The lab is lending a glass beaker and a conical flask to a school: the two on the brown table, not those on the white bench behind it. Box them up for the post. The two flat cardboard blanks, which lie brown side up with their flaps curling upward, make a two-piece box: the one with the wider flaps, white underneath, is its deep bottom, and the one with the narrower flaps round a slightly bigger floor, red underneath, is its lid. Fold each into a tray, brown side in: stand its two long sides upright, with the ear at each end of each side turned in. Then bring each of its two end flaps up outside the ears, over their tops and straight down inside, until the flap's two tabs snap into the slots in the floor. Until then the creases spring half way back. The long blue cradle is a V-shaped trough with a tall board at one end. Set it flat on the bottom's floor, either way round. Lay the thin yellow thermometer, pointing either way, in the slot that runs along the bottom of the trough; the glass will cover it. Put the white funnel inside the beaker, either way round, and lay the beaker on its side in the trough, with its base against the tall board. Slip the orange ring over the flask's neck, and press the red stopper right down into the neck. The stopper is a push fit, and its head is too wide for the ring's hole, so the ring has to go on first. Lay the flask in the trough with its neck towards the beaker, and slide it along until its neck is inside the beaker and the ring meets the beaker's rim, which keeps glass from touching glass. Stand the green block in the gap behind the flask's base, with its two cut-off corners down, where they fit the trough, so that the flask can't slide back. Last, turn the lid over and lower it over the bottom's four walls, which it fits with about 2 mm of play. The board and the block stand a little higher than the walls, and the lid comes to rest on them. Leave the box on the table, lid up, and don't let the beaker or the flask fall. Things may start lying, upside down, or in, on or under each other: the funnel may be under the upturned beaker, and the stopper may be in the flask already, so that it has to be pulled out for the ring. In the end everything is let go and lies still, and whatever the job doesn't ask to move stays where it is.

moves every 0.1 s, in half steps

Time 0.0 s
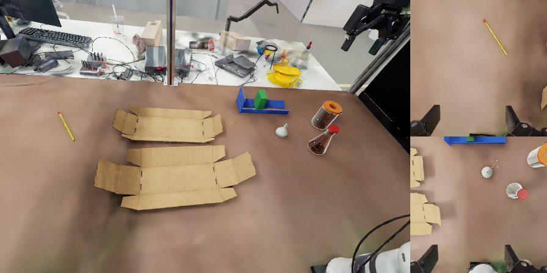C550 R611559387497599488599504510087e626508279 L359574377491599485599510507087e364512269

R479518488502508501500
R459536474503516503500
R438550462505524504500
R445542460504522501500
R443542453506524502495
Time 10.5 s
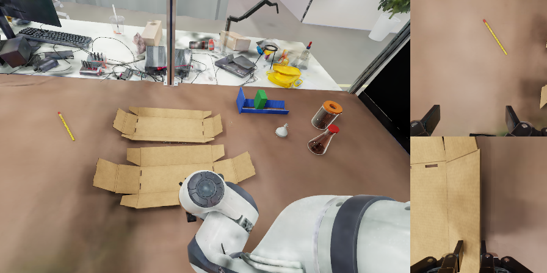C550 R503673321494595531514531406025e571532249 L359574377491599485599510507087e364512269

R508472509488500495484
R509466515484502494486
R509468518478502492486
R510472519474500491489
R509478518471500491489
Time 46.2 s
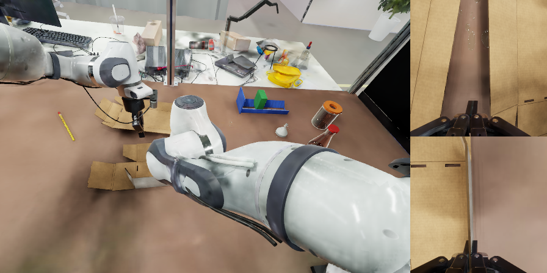C550 R497668339500600497514497401004e560543258 L451671386518593467513465407002e386560312

R502524520508508499496 L489542470503494500498
R502524520508508499496 L495536478
R502524520508508499496 L497524485
R502524520508508499496 L499512492
R502524520508508499496 L502506488
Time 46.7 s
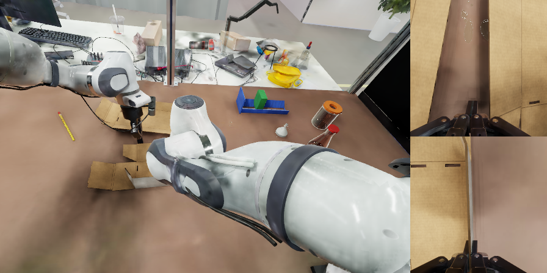C550 R497668339500600497514497401004e560543258 L450676383518593468514465407002e385559312

R502524520508508499496 L504502483
R502524520508508499496 L505500475
R502524520508508499496 L503500471
R502524520508508499496 L501498477
R502524520508508499496 L498498483
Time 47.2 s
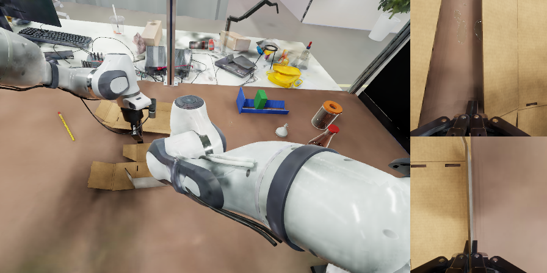C550 R497668339500600497514497401004e560543258 L451677381518593468513466407002e385557311

R502524520508508499496 L498486480
R502524520508508499496 L500476474
R502524520508508499496 L503466468
R502524520508508499496 L502460466
R502524520508508499496 L503460459499494502498
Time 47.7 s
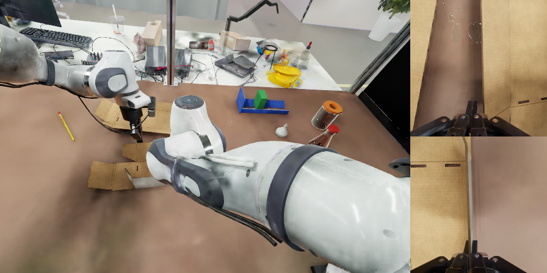C550 R497668339500600497514497401004e560543258 L451673379518593469513466407002e384553309

R502524520508508499496 L504460454499494502498
R502524520508508499496 L505462450499494502498
R502524520508508499496 L506462448499494502498
R502524520508508499496 L504474457500494500498
R502524520508508499496 L503484468500492500498
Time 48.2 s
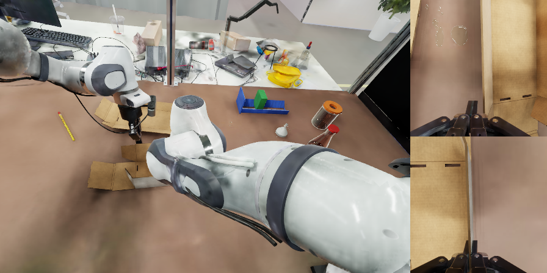C550 R497668339500600497514497401004e560543258 L452666374517593468513466407002e383546306

R502524520508508499496 L486496491514492496498
R502524520508508499496 L471506510529490493498
R502524520508508499496 L455510520542492490498
R502524520508508499496 L444510521547494490498
R502524520508508499496 L436506512546496491498
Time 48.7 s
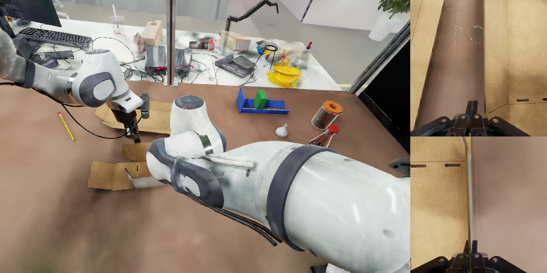C550 R497668339500600497514497401004e560543258 L448669379524597489516485402002e380539302

R502524520508508499496 L432504504544498494498
R502524520508508499496 L429500483530498499498
R502524520508508499496 L430496465518500500498
R502524520508508499496 L437492461510500500498
R502524520508508499496 L456490469
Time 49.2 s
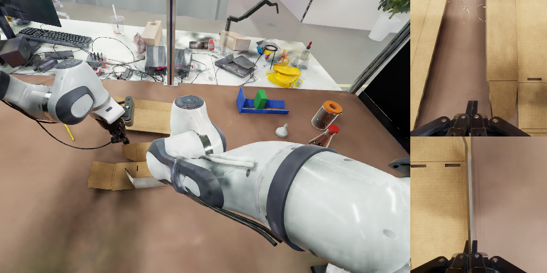C550 R497668339500600497514497401004e560543258 L437670377526597503516499401002e375533298

R502524520508508499496 L463490472
R502524520508508499496 L472490477
R502524520508508499496 L474492478
R502524520508508499496 L477494481
R502524520508508499496 L477494484
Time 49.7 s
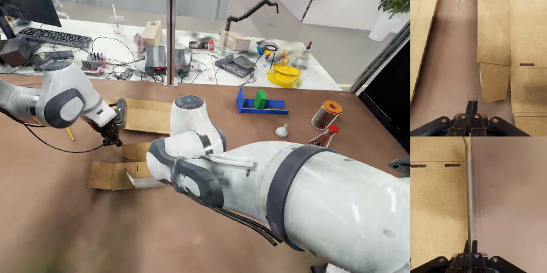C550 R497668339500600497514497401004e560543258 L432670374525597503516499401002e372530295

R502524520508508499496 L479494485
R502524520508508499496 L480494486
R502524520508508499496 L483492486
R502524520508508499496 L488492490
R502524520508508499496 L492492494
